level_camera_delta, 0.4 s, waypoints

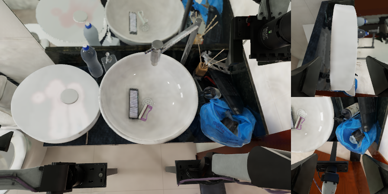R 270 383 261, -2 91 41, 100 0 4, 84. L -546 695 132, 14 11 98, 14 -99 9, 87. Camera 811, 2 93 37, 100 -2 0

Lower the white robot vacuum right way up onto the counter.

R500500500500500500501 L494492498501497500501
